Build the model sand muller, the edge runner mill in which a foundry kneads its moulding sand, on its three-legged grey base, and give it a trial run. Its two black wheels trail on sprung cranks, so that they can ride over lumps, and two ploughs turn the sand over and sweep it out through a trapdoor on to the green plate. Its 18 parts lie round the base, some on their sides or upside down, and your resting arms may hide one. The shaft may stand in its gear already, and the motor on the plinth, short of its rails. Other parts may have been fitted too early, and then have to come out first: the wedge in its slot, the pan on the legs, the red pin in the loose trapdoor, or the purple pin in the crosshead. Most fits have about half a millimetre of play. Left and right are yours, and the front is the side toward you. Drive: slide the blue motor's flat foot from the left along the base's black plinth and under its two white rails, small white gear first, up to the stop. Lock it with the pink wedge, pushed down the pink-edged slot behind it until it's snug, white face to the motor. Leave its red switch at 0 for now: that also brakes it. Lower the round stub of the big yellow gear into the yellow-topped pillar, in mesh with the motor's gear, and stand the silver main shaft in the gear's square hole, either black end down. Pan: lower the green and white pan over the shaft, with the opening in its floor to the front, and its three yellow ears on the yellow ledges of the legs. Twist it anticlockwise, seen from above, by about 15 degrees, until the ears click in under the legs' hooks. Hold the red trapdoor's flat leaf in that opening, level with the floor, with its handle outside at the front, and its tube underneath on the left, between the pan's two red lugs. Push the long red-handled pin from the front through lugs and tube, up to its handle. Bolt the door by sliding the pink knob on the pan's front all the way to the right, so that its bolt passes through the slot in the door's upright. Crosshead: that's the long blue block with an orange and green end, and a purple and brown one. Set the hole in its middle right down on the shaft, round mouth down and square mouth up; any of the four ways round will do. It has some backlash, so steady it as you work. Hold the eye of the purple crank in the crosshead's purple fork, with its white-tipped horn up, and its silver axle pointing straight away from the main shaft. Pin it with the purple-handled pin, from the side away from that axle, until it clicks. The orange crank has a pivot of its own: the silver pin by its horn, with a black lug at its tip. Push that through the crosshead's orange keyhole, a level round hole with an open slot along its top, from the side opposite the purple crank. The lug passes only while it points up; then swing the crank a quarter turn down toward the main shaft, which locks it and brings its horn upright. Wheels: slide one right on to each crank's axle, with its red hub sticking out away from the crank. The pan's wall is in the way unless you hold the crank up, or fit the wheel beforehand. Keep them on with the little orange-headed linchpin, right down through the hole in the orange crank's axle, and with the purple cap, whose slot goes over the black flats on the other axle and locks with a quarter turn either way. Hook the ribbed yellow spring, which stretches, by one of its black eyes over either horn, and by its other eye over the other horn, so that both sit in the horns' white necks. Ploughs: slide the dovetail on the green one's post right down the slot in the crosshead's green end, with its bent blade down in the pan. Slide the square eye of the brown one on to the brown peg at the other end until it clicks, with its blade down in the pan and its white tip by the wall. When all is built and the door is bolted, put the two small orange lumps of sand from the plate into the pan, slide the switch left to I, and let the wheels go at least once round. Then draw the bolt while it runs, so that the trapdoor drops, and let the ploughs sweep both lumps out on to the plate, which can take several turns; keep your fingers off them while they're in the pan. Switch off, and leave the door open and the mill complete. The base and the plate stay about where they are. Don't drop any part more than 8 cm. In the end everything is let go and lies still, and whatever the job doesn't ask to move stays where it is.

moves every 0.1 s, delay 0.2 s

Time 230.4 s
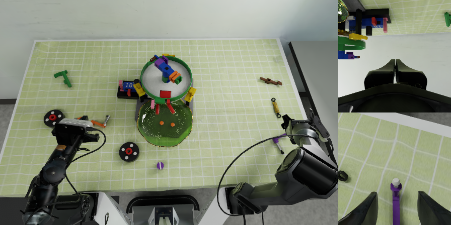C566 R639700317545586524537506407041 L434662316511543590401500512000

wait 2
R502505502501501500500
R504510504502501500500
R505512505
R505511505
R505509504
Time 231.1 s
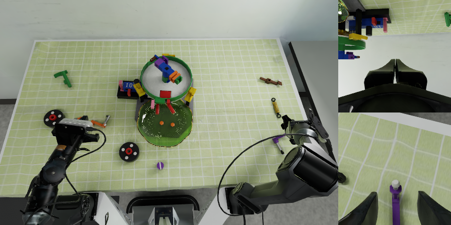C566 R640702318545586524537507407041 L434662316511543590401500512000

R504505503
R504504503
R505504503
R506505504
